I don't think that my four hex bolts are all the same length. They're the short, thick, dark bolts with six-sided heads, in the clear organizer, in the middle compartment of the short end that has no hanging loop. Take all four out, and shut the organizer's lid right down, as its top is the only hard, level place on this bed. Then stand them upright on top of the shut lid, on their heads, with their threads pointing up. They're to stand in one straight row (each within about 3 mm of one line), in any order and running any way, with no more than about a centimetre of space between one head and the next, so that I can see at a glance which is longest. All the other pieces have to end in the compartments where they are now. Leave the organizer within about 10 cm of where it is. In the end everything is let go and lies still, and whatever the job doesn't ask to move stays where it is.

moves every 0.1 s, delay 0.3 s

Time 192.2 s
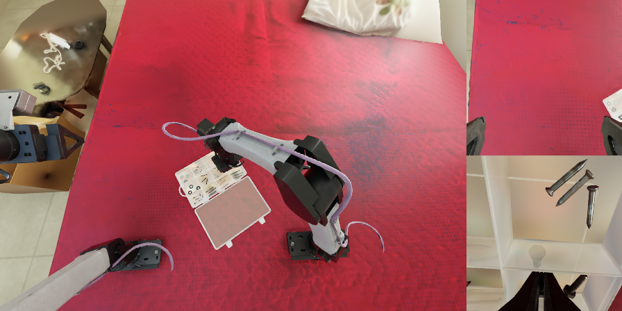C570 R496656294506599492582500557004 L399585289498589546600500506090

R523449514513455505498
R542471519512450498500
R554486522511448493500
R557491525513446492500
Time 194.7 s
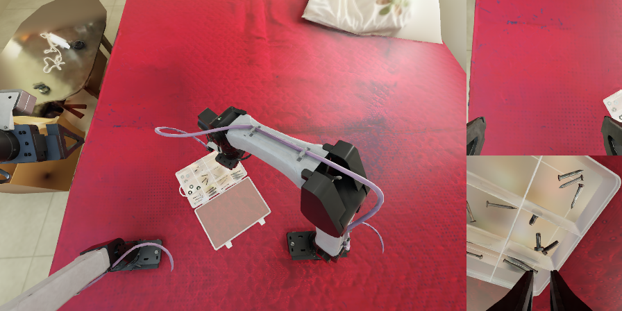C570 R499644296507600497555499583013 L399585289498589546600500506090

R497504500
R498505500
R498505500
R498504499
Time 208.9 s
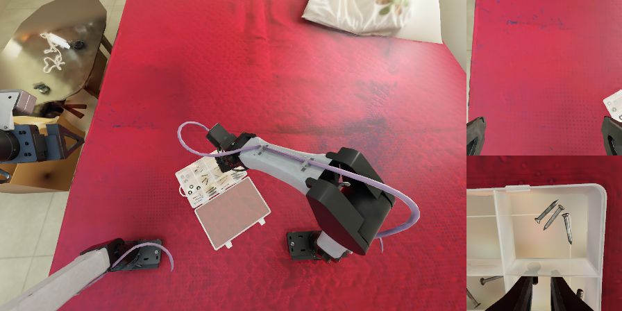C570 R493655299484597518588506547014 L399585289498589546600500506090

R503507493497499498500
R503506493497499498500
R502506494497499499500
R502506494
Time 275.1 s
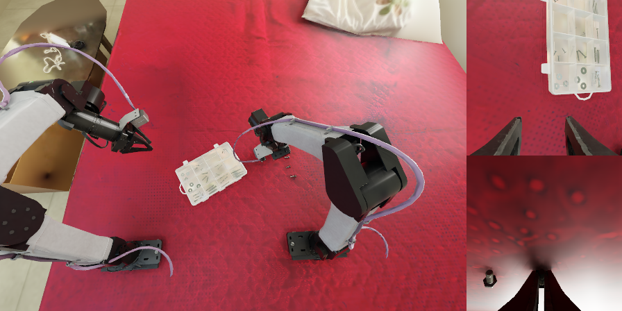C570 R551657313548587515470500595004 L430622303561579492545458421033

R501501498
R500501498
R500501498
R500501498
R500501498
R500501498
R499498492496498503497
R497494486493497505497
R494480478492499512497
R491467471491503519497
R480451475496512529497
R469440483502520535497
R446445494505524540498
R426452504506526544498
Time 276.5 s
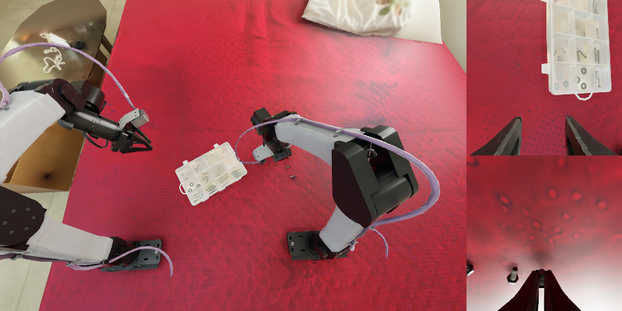C570 R547649306531595505474503597004 L430622303561579492545458421033

R413462509506526546498
R406466510506525548498
R403460513510526550497
R404451518514527553497
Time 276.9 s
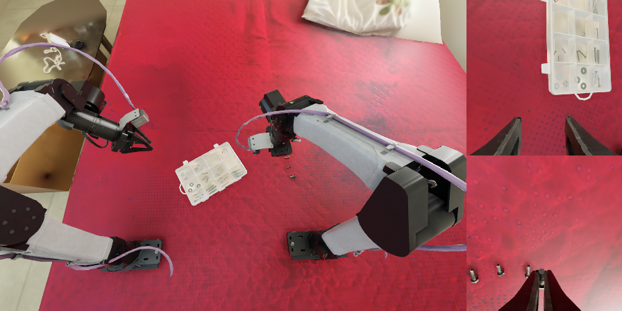C570 R529639306494600505500495600004 L430622303561579492545458421033

R408443517518529555497
R411436517520529557497
R418435506521526555497
R423434497522523554497
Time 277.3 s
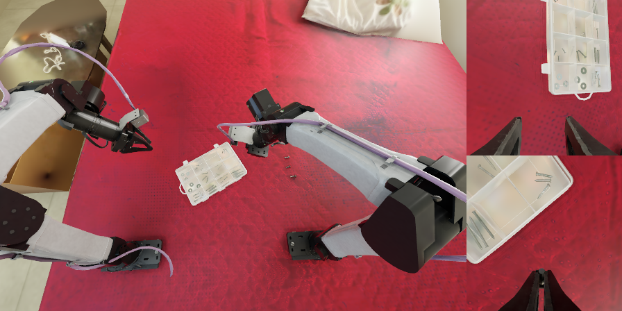C570 R507634306462591517525493597004 L430622303561579492545458421033

R432441487521517550497
R439445483520513546497
R454447493521512544497
R465446502521513543497
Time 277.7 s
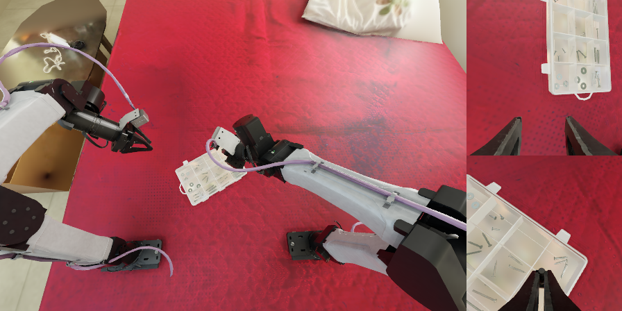C570 R485631298436568536545495589004 L430622303561579492545458421033

R480477506515512531497
R491507502508510519497
R498518498504507510497
R499516496502504506497
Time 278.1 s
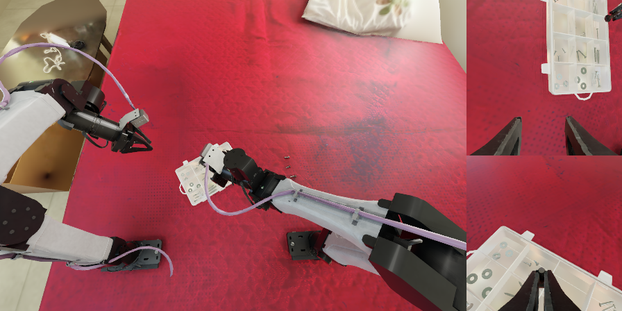C570 R474630292424545547552498586004 L430622303561579492545458421033

R496493502505504508497
R493478506506503511497
R493472507507503511497
R493473506507503511497
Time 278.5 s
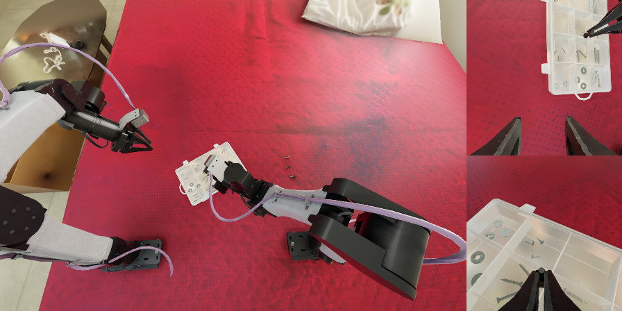C570 R476646289428551547554500584004 L430622303561579492545458421033

R494475506506503510497
R495476506506503509497
R495478505505502508497
R496481504505501507497
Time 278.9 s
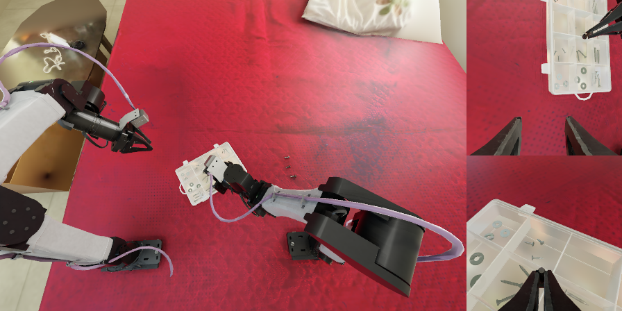C570 R475644289427548548555500584004 L430622303561579492545458421033

R496483503504501506497
R497486502503500505497
R498490501502500503497
R499493501
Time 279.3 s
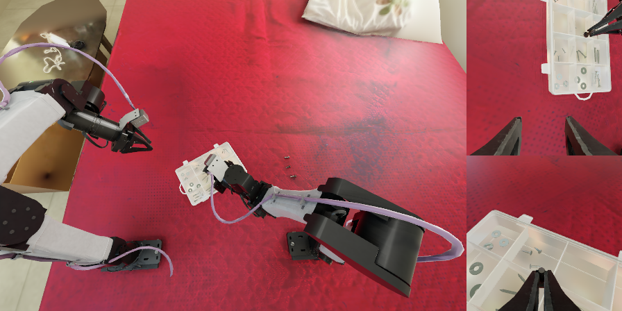C570 R475642290426543551556500583004 L430622303561579492545458421033

R499496500
hold
hold
hold
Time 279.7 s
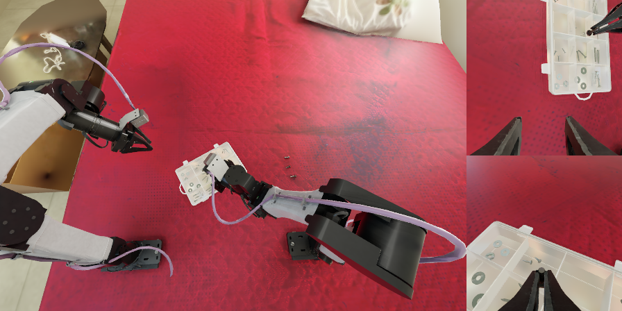C570 R474639291425540552557500582004 L430622303561579492545458421033

R498505500499499499497
R497508500499498498497
R496513502498498497497
R495517503498498496497
R495520504498499496497
R496521503497499495497
R497517502498499496497
R497511503499499497497
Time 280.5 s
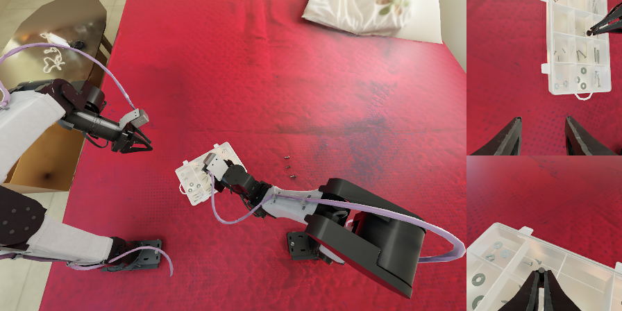C570 R474640291425541552556500583004 L430622303561579492545458421033

R497511503499499497497
R498511502499499497497
R498511502498499497497
R498511502498499497497
R499510501499499497497
R500508500
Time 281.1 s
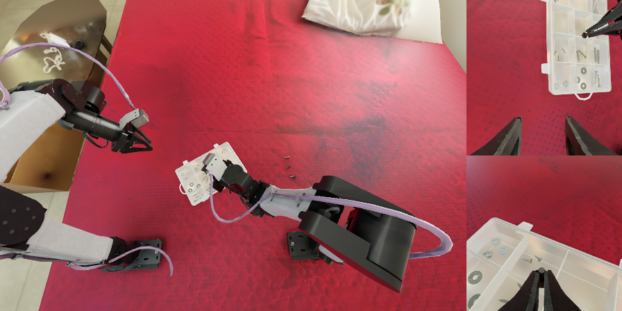C570 R473642291425542551556500583004 L430622303561579492545458421033

R500505500
hold
hold
hold
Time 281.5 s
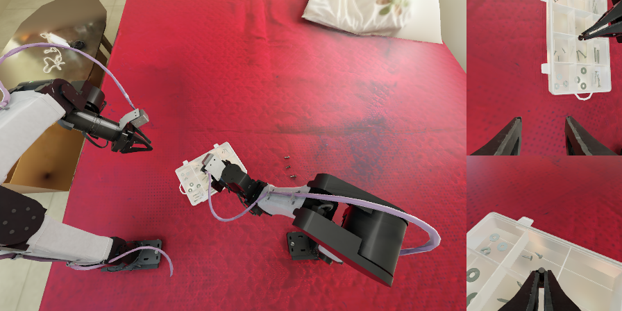C570 R473645291426545550556499583004 L430622303561579492545458421033

R500502500
R500504500499500500497
R500505500
R500504501499500500497
R500501502
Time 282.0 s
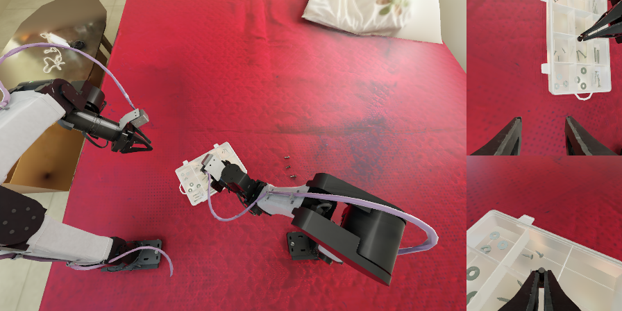C570 R473645291426545549555499583004 L430622303561579492545458421033

hold
R500500501500501500517
R500500501500501500517
R500500501500501500513
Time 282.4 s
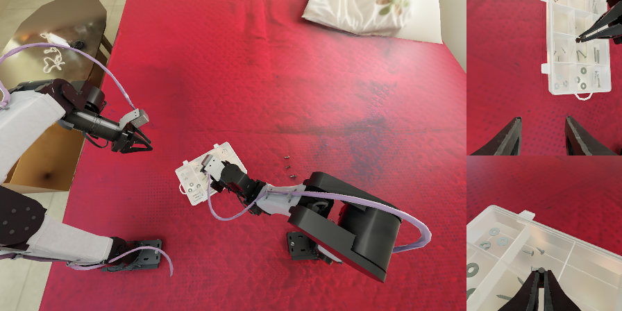C570 R473646291426546549555500584005 L430622303561579492545458421033

hold
hold
hold
R504497498
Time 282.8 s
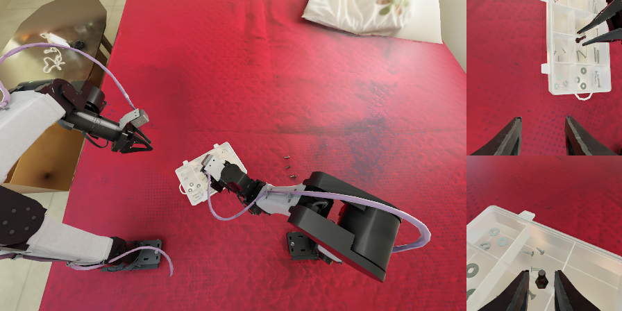C570 R472646291426546549555500584019 L430622303561579492545458421033

R508495496
R516497487499498498500
R524498479497497496500
R545514455489488483500
R562530435482479471500
R577526440480475464508
R588521450480474460508
R590507475484479459505
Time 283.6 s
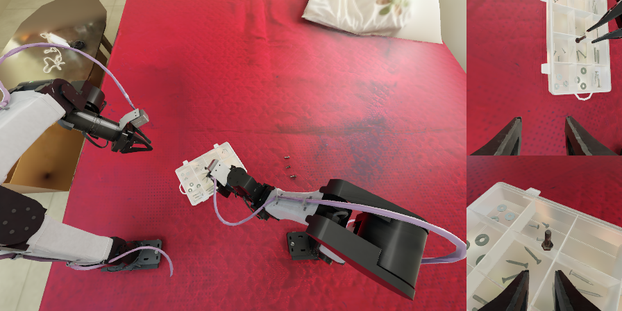C570 R482648282428557540549500587019 L430622303561579492545458421033

R585493491487481460500
R577482506491483460500
R575480511493484460500
R576486511494485457500
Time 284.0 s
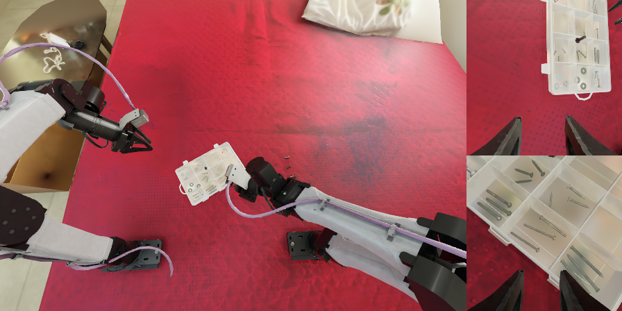C570 R505646280448582523535496594028 L430622303561579492545458421033

R577493512494486454500
R576497514495488452500
R575494518497489452500
R570493520500491454500
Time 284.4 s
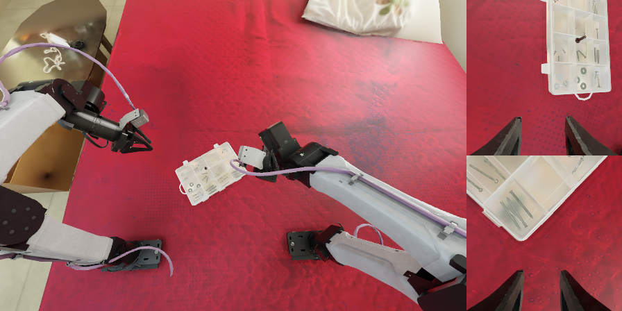C570 R523637292477595520524485596028 L430622303561579492545458421033

R566492521502492455500
R556499512500494462500
R547505505497495469500
R535519496490497477500
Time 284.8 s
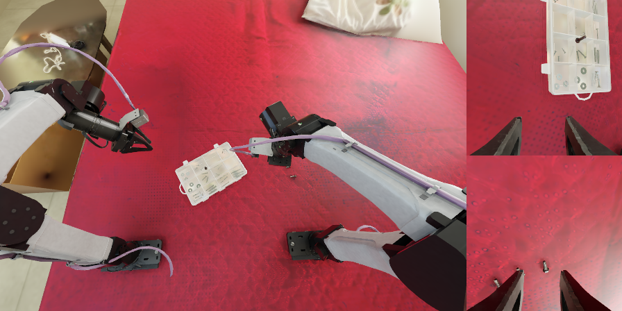C570 R540635303516596523509476597028 L430622303561579492545458421033

R526530491485498482500
R518534489484498485500
R512530490485498488500
R509518492489498492500
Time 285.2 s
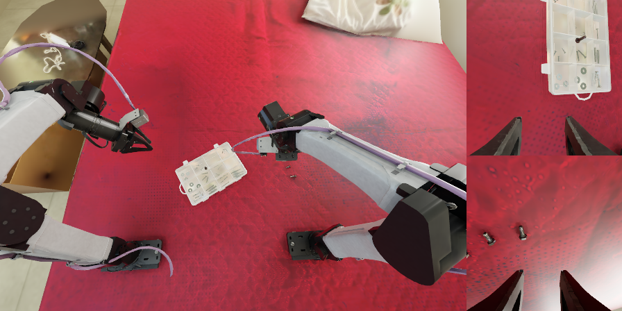C570 R550641306537591519501479598028 L430622303561579492545458421033

R507510494492499494500
R507503493494499495500
R507500492495499496500
R507498491495499496500
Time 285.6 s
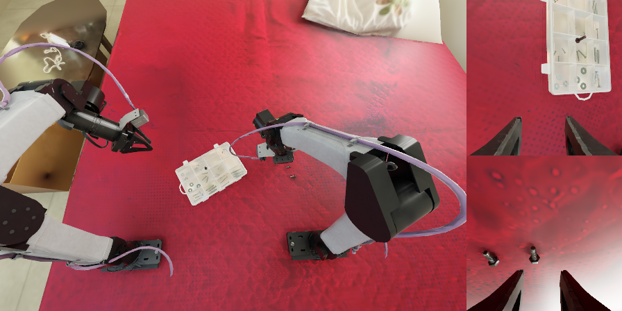C570 R551651305544589510499490599028 L430622303561579492545458421033

R507498491495499496500
R507498491495499496500
R508498491495499496500
R507498491495499496500
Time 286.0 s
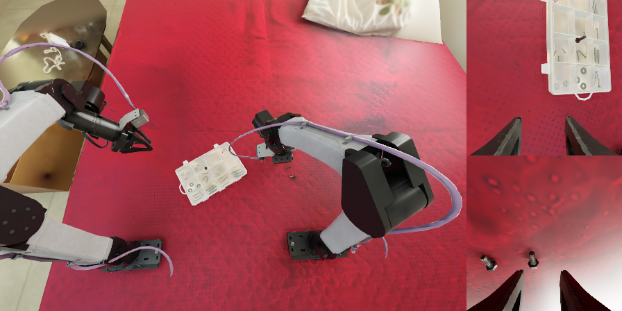C570 R551651305544589510499490599028 L430622303561579492545458421033

R506499492496499497500
R504499494497500498500
R502500497
R501500498
hold
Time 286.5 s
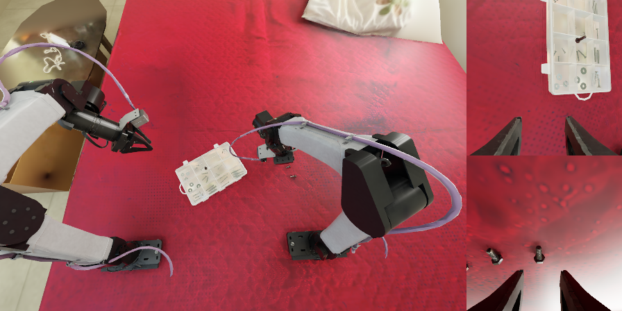C570 R553650303547588507497493600028 L430622303561579492545458421033

hold
hold
R500504503500498500500
R500508505499497499500
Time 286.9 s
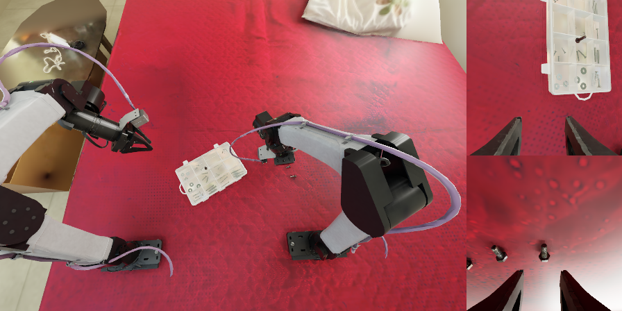C570 R553651303547588506497495600028 L430622303561579492545458421033

R500513504497497498500
R500517504496498498500
R499515503497499499500
R499511503498499499500
R498506503
R498503503
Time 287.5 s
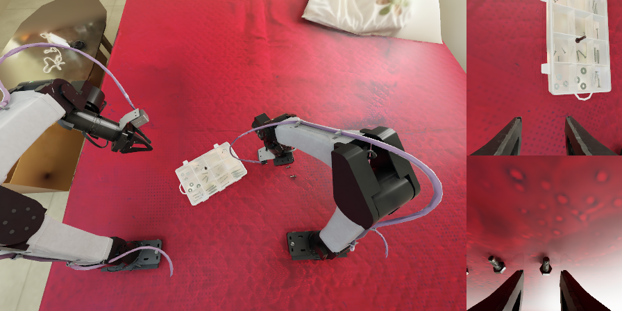C570 R554655302550587501495501600028 L430622303561579492545458421033

R498501503
R498501503
R498501503
R498501503
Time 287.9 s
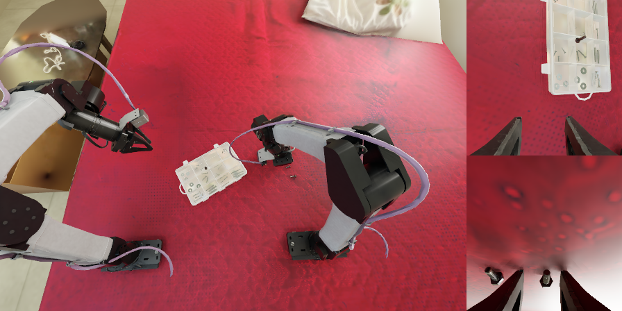C570 R554657302550586501495502600028 L430622303561579492545458421033

R498501502
R498501502
R498501501
R499501500501500501472
R499501500500500501472
R500501499500500501490
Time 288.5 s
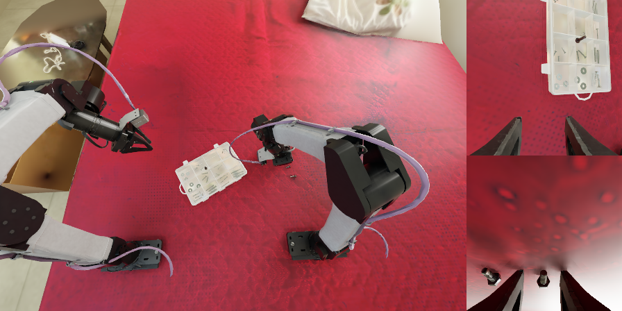C570 R554657303550586501495501600028 L430622303561579492545458421033

hold
hold
hold
hold
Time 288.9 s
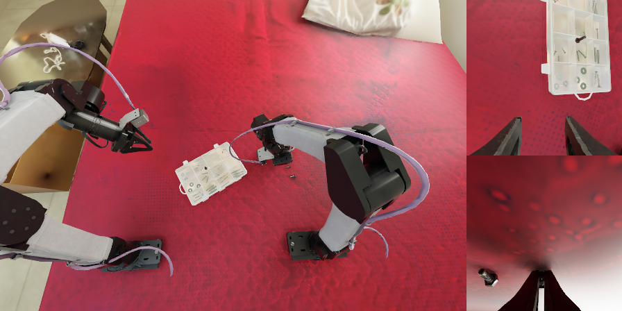C570 R554657303550587502494501600004 L430622303561579492545458421033

hold
hold
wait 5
R497495494497498503497
R494491489495497506497
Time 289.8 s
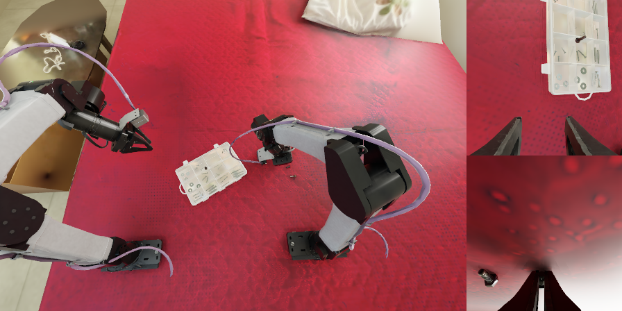C570 R554657303550587503494500600004 L430622303561579492545458421033

R489476483496500515497
R485461481498505523497
R468445491506513534497
R453438500511519542497
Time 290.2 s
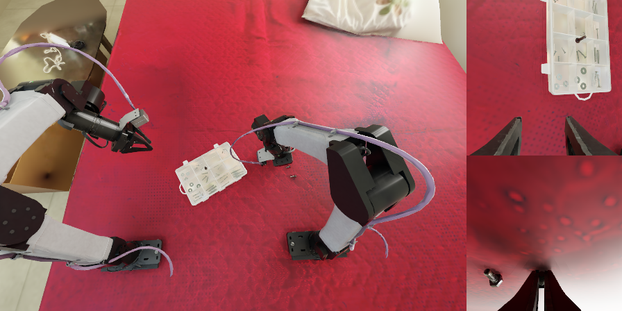C570 R552656301545590501493503600004 L430622303561579492545458421033

R432448506511520546497
R416457512511520549497
R406462518512520550497
R399460520514520552497
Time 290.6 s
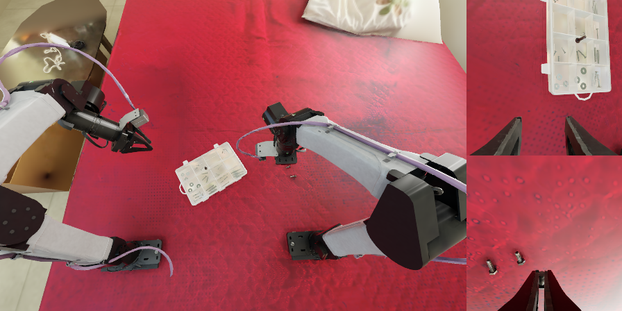C570 R542640300510599507507492599004 L430622303561579492545458421033

R400452519517521555497
R404444519519523556497
R409436515522522558497
R412428513524522559497
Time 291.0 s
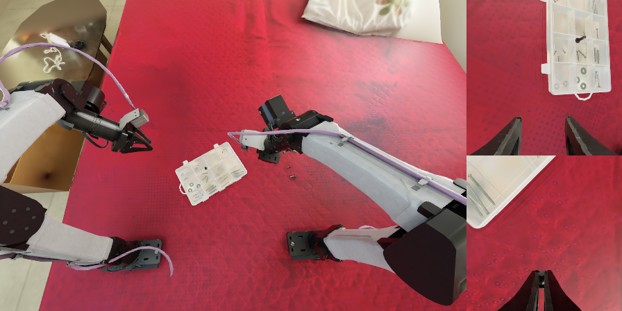C570 R516634302468593520529489595004 L430622303561579492545458421033

R419435497522515555497
R424440486521509551497
R441445488521507548497
R454446495521508546497
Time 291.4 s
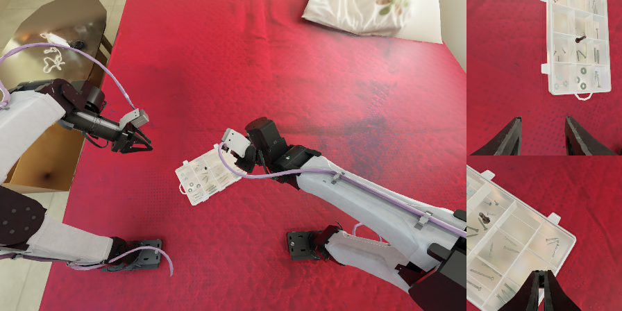C570 R492627298437566541548492587004 L430622303561579492545458421033

R473482502513509532497
R486517502505509519497
R495531500500506508497
R498532499498505503497
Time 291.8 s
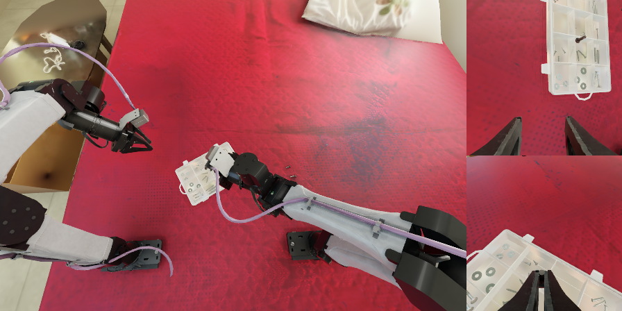C570 R478626290421538548551496586004 L430622303561579492545458421033

R495506504501504505497
R491488507503504508497
R490480508504503509497
R491481508504503509497
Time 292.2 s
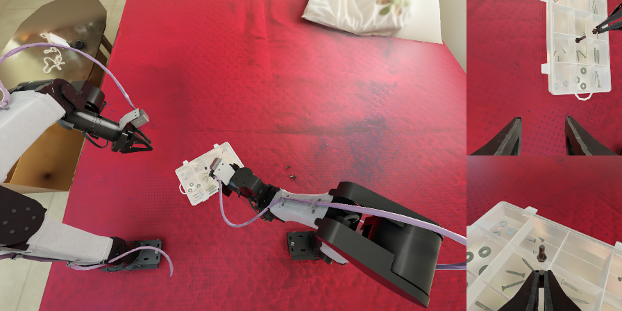C570 R480644286425545548553498585004 L430622303561579492545458421033

R492483507503503508497
R492484507503503507497
R493487505502502506497
R494490505502502504497
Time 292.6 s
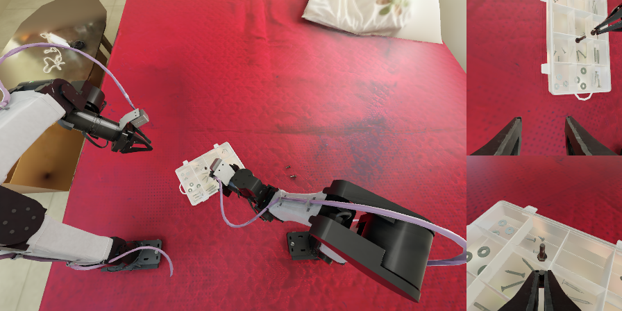C570 R479642287424542549553499585004 L430622303561579492545458421033

R495493504502501503497
R496495503
R498497502
hold
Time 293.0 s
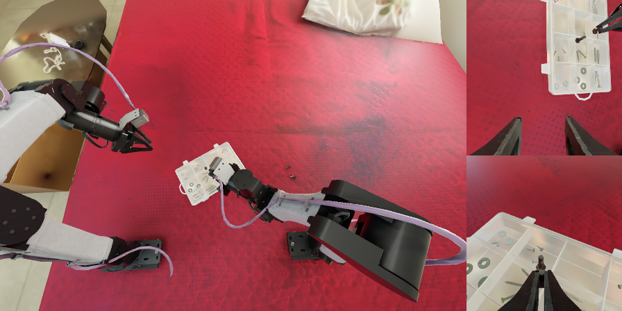C570 R478640288423538551555500583004 L430622303561579492545458421033

hold
hold
hold
R499504500499500499497
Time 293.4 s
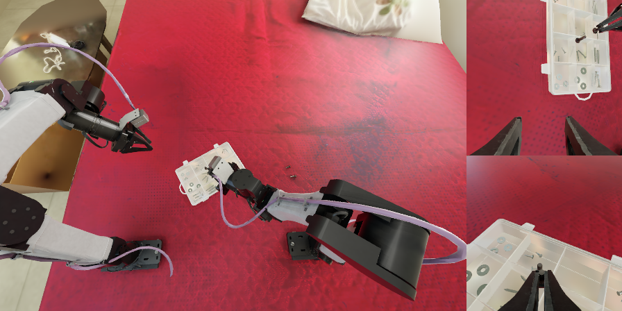C570 R477639289423536552555499583004 L430622303561579492545458421033

R497508501499500498497
R496513501498500497497
R496517500497500496497
R498516499497500496497
R499514499498500497497
R501510499498500497497
R502508498
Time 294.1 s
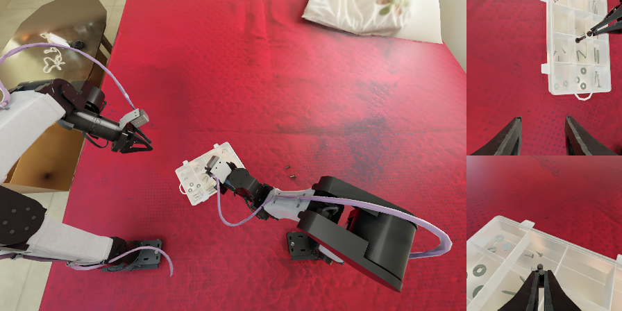C570 R475642289423539551555499583004 L430622303561579492545458421033

R501504499
R501504499
R501504499
R501504498
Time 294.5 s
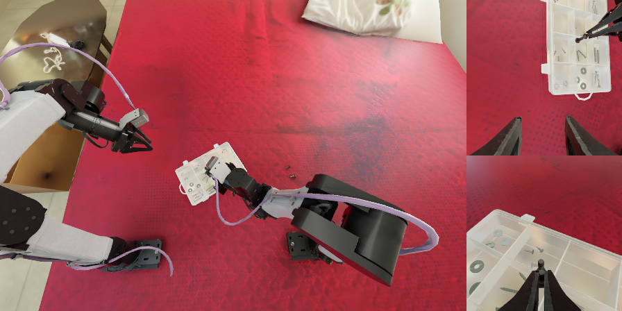C570 R475644289424540551555499583004 L430622303561579492545458421033

R501504498
R501504499
R501503499
hold
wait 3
